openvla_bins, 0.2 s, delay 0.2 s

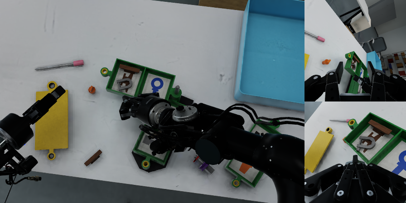R -72 -4 953, -57 -21 79, 79 -38 47, 0. L -239 -20 856, 55 -63 55, 53 -24 -81, 52. Camera 1019, 0 -25 -97

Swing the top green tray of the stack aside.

128 124 129 129 128 128 0 128 128 128 128 128 128 151
